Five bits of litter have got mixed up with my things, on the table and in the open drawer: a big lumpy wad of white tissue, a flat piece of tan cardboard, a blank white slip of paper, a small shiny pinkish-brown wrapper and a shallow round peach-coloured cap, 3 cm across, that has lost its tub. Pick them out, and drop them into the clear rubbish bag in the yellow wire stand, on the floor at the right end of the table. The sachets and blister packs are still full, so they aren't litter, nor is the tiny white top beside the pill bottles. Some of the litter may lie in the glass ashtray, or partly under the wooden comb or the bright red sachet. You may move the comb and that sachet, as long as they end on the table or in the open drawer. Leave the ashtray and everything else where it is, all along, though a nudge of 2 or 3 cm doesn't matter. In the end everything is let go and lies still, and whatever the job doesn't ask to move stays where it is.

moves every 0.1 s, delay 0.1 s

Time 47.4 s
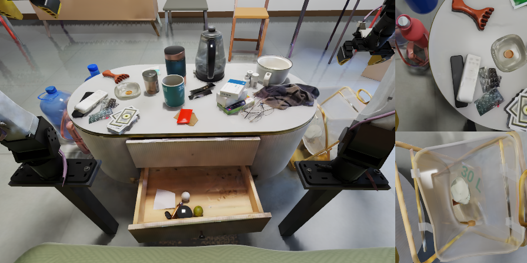C545 R649585425510594532599493490094 L397537396503587549600499497094

R412500454496476502500
R416500459499477501500
R419498463502477500500
R420496466503478500500
R420497465503478500500
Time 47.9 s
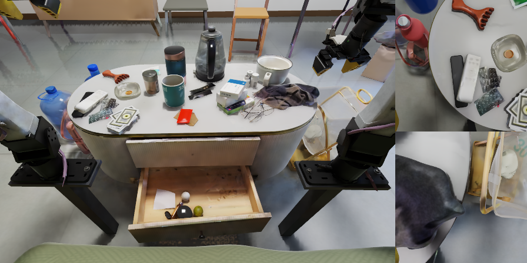C545 R611586404497596527597496524094 L397537396503587549600499497094

R421499464503479501500
R422501461502480501500
R423502460501482501500
R423502460501483501500
R425503459500484500500
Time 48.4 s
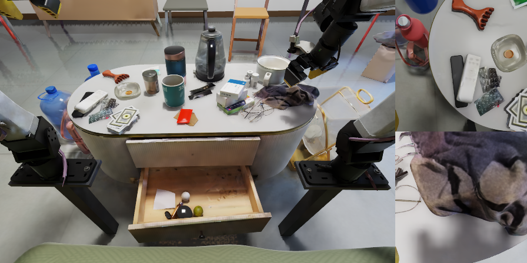C545 R580585389488596526585496553094 L397537396503587549600499497094

R427504457499485500500
R428504457499487500500
R429505457499487499500
R430506458499488499500
R429506461500488499500
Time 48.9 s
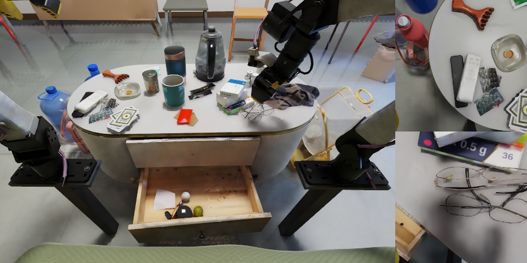C545 R548587370481596519565498576094 L397537396503587549600499497094

R425502465501488501500
R421498467502488503500
R419498467502487503500
R419500466502486503500
R419501464502485503500
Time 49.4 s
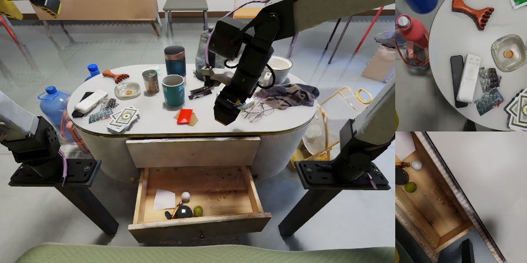C545 R517588354478597512544499590094 L397537396503587549600499497094

R420501462502484503500
R420501461501483502500
R421503460501483502500
R427516461500481500500
R435530462500478499500
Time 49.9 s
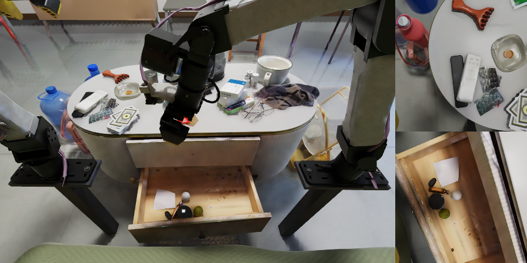C545 R482589339471596507522499598094 L397537396503587549600499497094

R453550470500483497500
R467563477500489497500
R482571486500495499500
R486573493500497502500
R490575496500498503500
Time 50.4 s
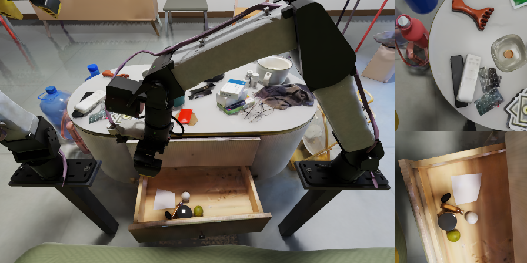C545 R471612332476597503509499600094 L397537396503587549600499497094

R490578497500498503500
R490580498500498504500
R492580499501499504500
R493576500501499504500
R493573500501499505500
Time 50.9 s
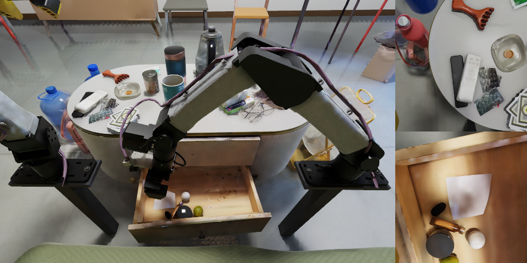C545 R471643331477597502508500600094 L397537396503587549600499497094

R493560500501499505500
R494549500501499504500
R494531499500499504500
R492518499500499504500
R490508499501499504500
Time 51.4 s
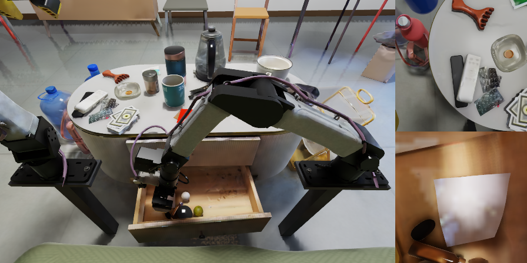C545 R471661331475597502508500600094 L397537396503587549600499497094

R491505499501499504500
R495506498
R499508498
R501508498
R501508498
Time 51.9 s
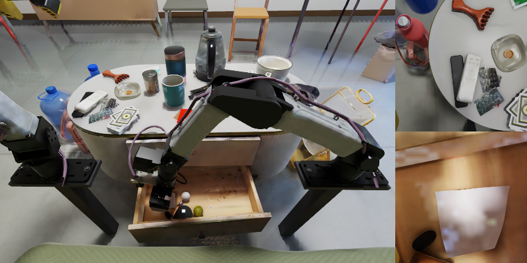C545 R469660332472596503508500600094 L397537396503587549600499497094

R502508499
R502506500
R501502500
hold
hold
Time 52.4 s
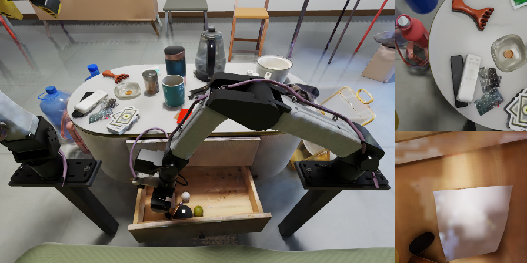C545 R469662331472596503507500600094 L397537396503587549600499497094

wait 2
R502504503500501498500
R503509505499502498500
R501518506499503497500
R500525505499503497500
R498526505500503498500
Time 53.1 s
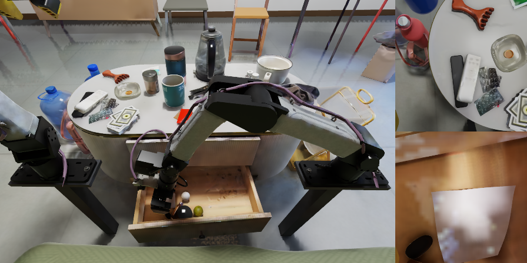C545 R469667332473596502508500600094 L397537396503587549600499497094

R499523505
R497517504
R494512504
R493508504
R494506504
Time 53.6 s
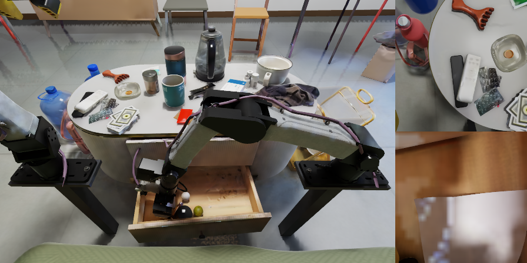C545 R469675332475597502508500600094 L397537396503587549600499497094

R496506503
R497507503
R497506503
R497505503
R499505503
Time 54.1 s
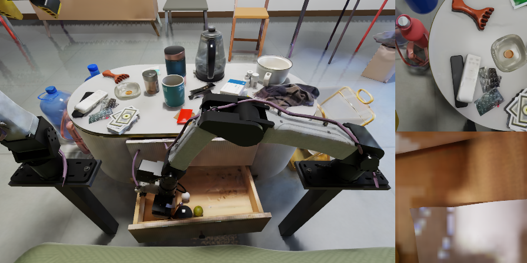C545 R468676332475597502508500600094 L397537396503587549600499497094

R500505503
R500505503500502500492
R501506503500502500492
R501505503500502500485
R502505503500502499490
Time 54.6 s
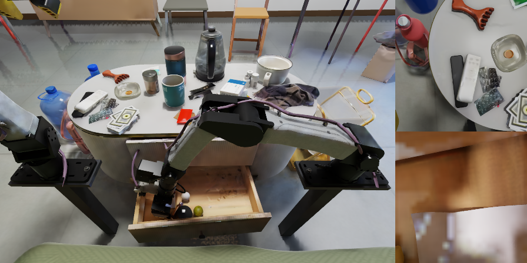C545 R467676332474596502508500600082 L397537396503587549600499497094

R503505503500502499485
R504505502500501498489
R505505502500501498484
R505505501500501498486
R506502501500501498479
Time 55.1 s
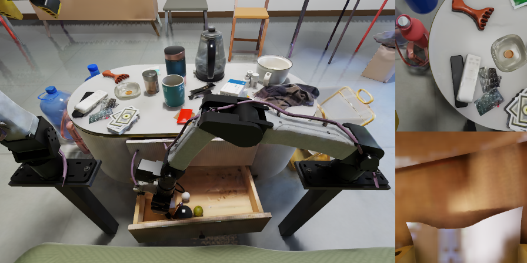C545 R466676333473596503509500600058 L397537396503587549600499497094

R507500500500500498489
R507498500500500498480
R507496500500500498485
R507495500500500498478
R507495499500500497485
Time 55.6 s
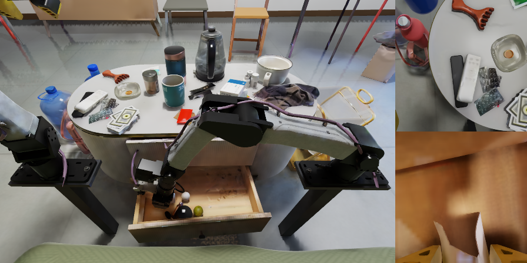C545 R466676333473596503510500600026 L397537396503587549600499497094

R507495499500500497492
R506495499
R506495499
R506495499
R506495499
R505495499
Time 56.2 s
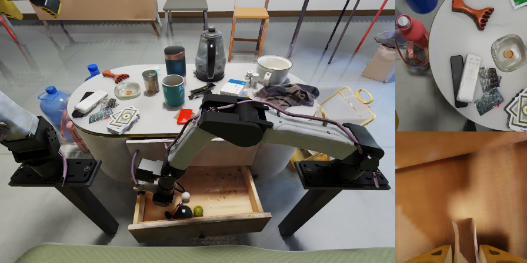C545 R467676333473596503510500600019 L397537396503587549600499497094

R503495499
R502495499
R502495499
R501495499
R499495499
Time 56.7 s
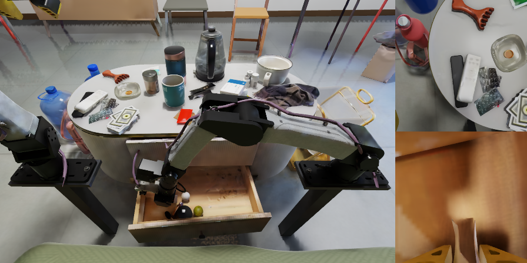C545 R469676333476597503510500599019 L397537396503587549600499497094

R496495500
R494495500
R493495500
R493495500500499503500
R493495500500500503500
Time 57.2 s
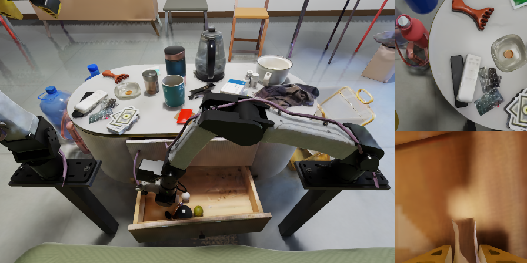C545 R470676333477597503510500599019 L397537396503587549600499497094

R494496500
R493496500
R493496500
R493496500
R494496500
R494496501
R495497501
R497498500
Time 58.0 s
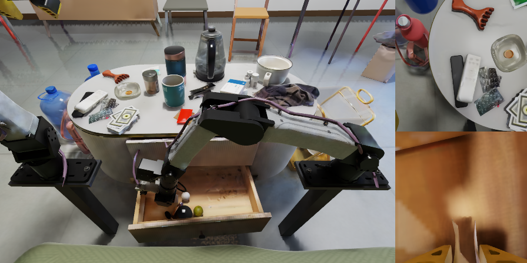C545 R468675333475597503510500599019 L397537396503587549600499497094

hold
hold
R500500500500500500495
R500500500500499500495
R500500500500500500493
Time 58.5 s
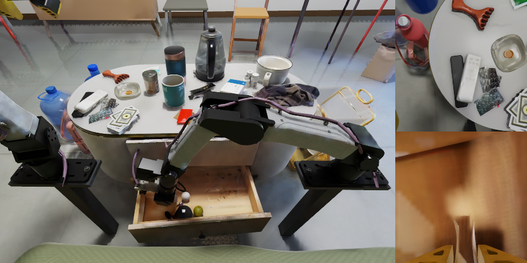C545 R468675333475597503510500599014 L397537396503587549600499497094

R500500500500500500494
R500500500500500500495
R500500500500500500495
R500500500500500500495
R500500500500500500506
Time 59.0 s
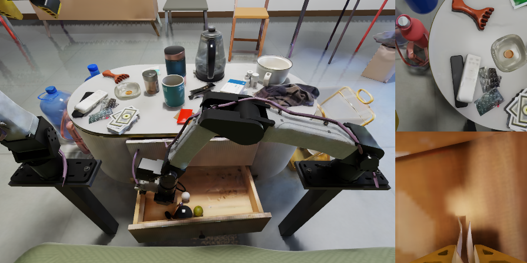C545 R468675333475597503510500599011 L397537396503587549600499497094

hold
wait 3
R500494499
R500487499
R500470498
R500457498
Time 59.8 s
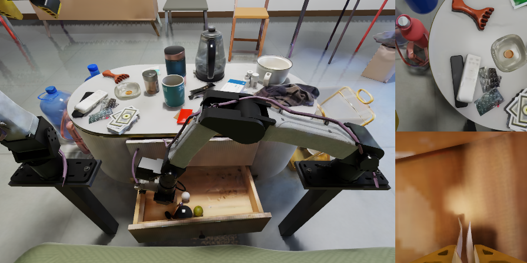C545 R468670333474597503510500599012 L397537396503587549600499497094

R501439497
R502427496
R506420495
R509418493499500496500
R512420491499500494500
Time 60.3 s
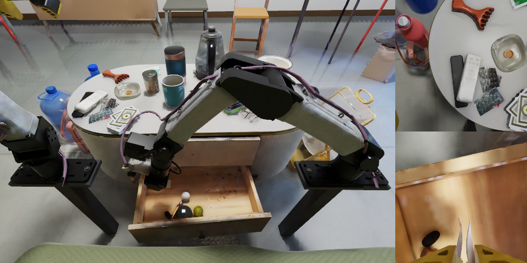C545 R464640334469595504510500599012 L397537396503587549600499497094

R515423489499500492500
R516422489499500492500
R515419490499500493500
R529421498500502493500
R542425507500505493500
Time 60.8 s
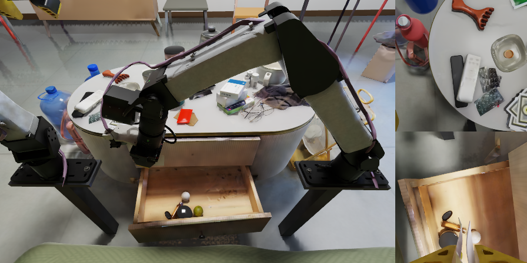C545 R464605332469595503510500599012 L397537396503587549600499497094

R566447520500511492500
R579467531500517492500
R589491543501521491500
R585502547501522492500
R580505546502521495500
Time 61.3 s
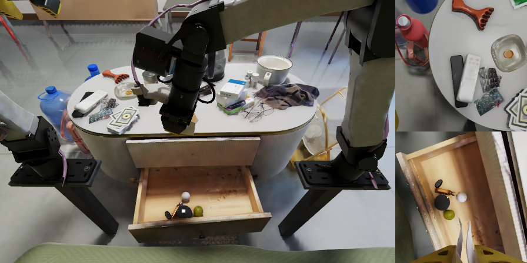C545 R494587342475597508528499596012 L397537396503587549600499497094

R576502544502520497500
R573499544503519499500
R572498545503518499500
R574500545503517499500
R575501544502516498500
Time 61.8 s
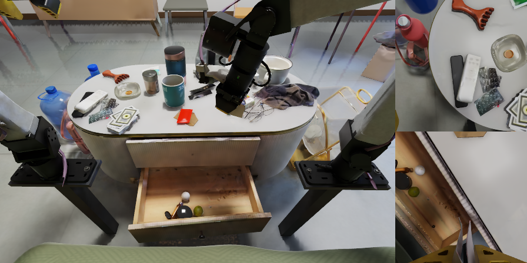C545 R526585360479596516554497584012 L397537396503587549600499497094

R576502542502515497500
R575502540501514496500
R577504537499513495500
R577504535498512495500
R577505534497511496500
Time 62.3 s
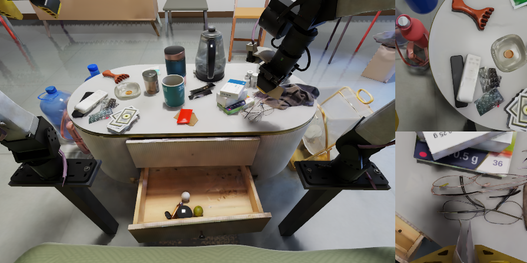C545 R559583380486595527577493564012 L397537396503587549600499497094

R575505533497510497500
R574504533497509498500
R572503535497509498500
R570501540498509499500
R569500543498509500500
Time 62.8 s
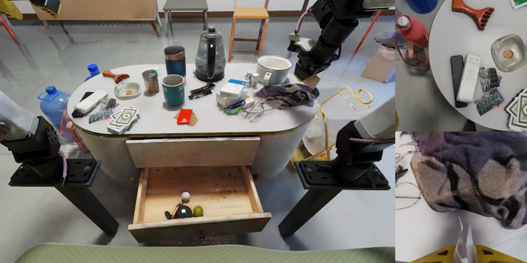C545 R593583395496596529590490543012 L397537396503587549600499497094

R570500544499510500500
R571501545500510501500
R572502544500511501500
R573503545500512501500
R573504545499513501500
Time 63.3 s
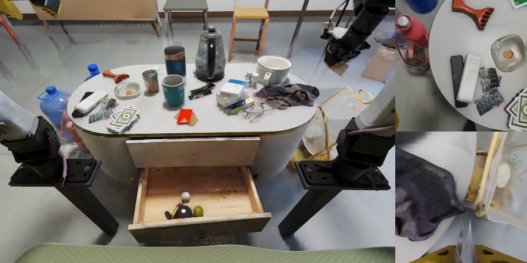C545 R625580412504595532597488522012 L397537396503587549600499497094

R572506543498514502500
R569518539498516503500
R567531535497519503500
R551554525496514504500
R539570518495509504500
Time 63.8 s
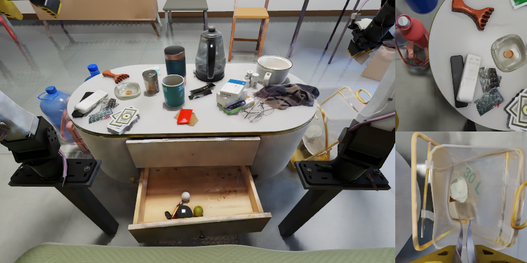C545 R654583430512593534599487501012 L397537396503587549600499497094

R522582509495504503500
R513586508497502502500
R506587505
R505586506
R505573506
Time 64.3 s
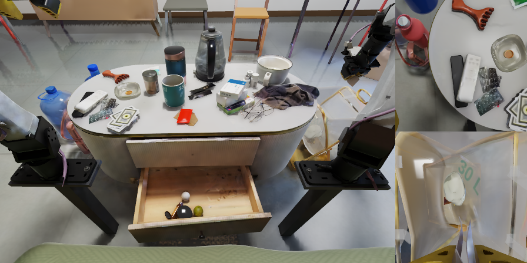C545 R659611430510595528599490498012 L397537396503587549600499497094

R505561506
R504543505
R504532504
R502526501499501501524
R500526498498501501524
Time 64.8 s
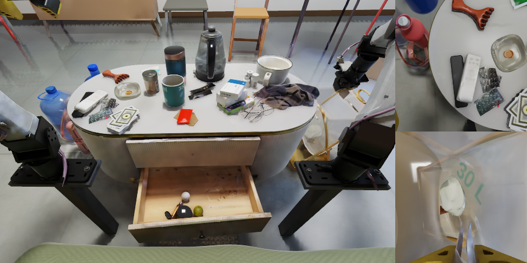C545 R660621433512594532599488498021 L397537396503587549600499497094

R498527495497501502529
R497528493496501503516
R497528493495501503523
R497527493495501503516
R497527493495501503523
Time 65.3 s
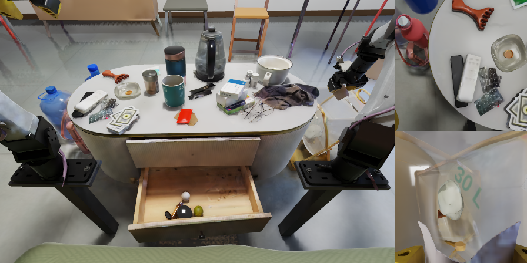C545 R660622433513594533599487498064 L397537396503587549600499497094

R497527493496501503516
R498526494496501503508
R497527493495501503500
R497523493496501503500
R498513495497501502500
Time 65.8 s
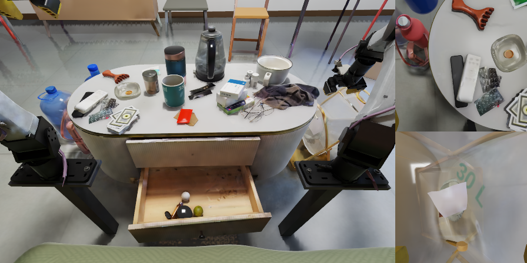C545 R660628432511595530599489498080 L397537396503587549600499497094

R500503498
R501498500
R501498500
hold
R501498500
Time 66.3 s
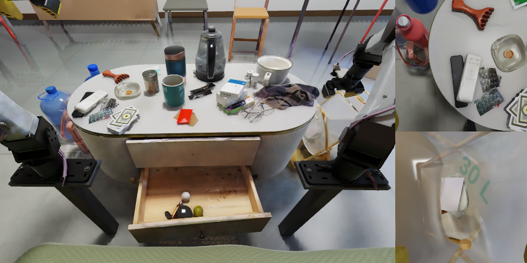C545 R659629431510595529599490497080 L397537396503587549600499497094

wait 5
R501498501
R501498501
R501498502
R501498502
R501498502
hold
hold
R500501500500499500515
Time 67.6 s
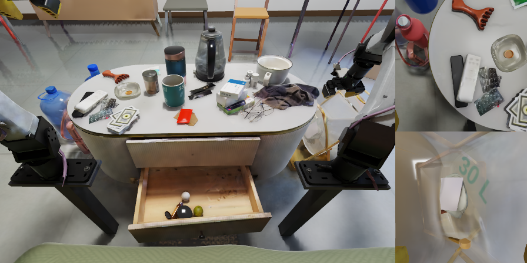C545 R660628432511595529599490497080 L397537396503587549600499497094

R500501500500499500515
R500501500500499500508
hold
hold
hold
L505506503499502500460
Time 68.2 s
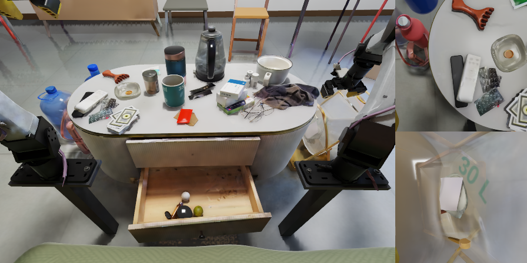C545 R660628432511595529599490497094 L397537396503587549600499497085

L510512505498503501460
L519524510495506501463
L526534515493508502483
L534545522491511503491
L540554528490512504500
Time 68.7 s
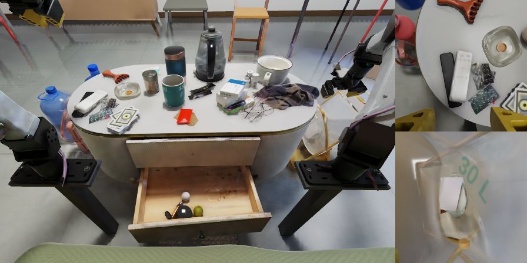C545 R660628432511595529599489498094 L406546398507591542599499486039

L544560532489513504500
L545562533490513504500
L543564532490513505500
L541567530491513505500
L533568524493510504500
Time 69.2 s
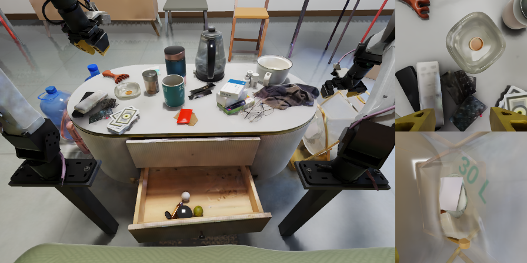C545 R660628432511595529599489498094 L425572409510597522593499464039

L525569519495508503500
L514560513499504502500
L509552511
L504538509503501500500
L503528508503501500500
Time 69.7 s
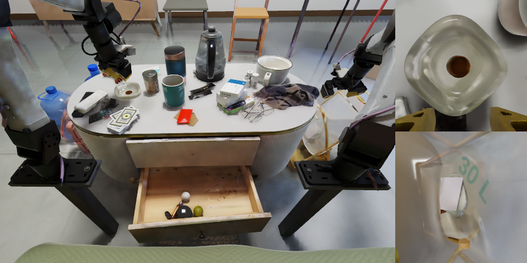C545 R660629432511595529599490498094 L432595412509598516591498459039

L502516507
L501510504
L501508501
L500508498
L500508497
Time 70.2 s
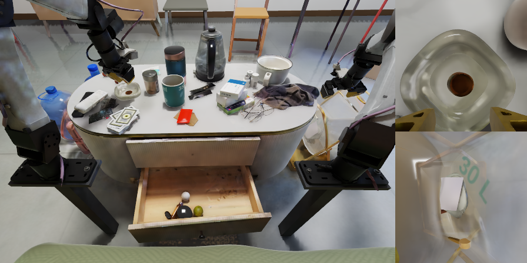C545 R660629432510595529599490498094 L432597415510598520591499459039

L499508496497501502500
L499505497
L500503497
L500500498
L500500498
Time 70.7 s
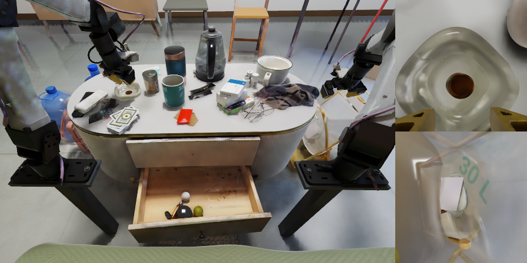C545 R660629432510595529599490498094 L432599414509598518591499458039

L499500498
L499500498
hold
hold
hold
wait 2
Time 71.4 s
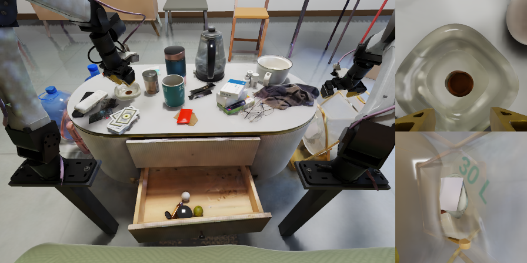C545 R660629432511595529599490498094 L432599413508598517591499458039

hold
L500505501502499499500
L499510501503499498500
L500515503504499498500
L501515508506499497500
L503512513507499497500
L503511513506499498500
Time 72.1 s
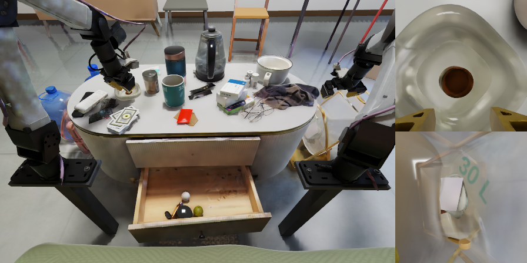C545 R660629432511595529599490498094 L432606412509598517591499458039

L503509513504500498500
L502508511503499498500
L502507509503499498500
L502507506
L501506504
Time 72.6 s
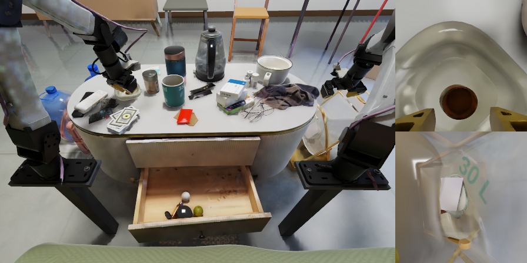C545 R660629432511595529599490498094 L432608414510597521591500458039

L500506503
L500506501
L500506501
L500506501
L500506500
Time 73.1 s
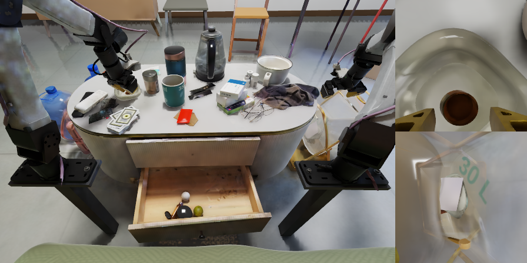C545 R660629432511595529599490498094 L433608415510597522591500458039

L500505500499500500495
L499504498499500500495
L499504498498500500492
L499503497498500500493
L499502497498500500492
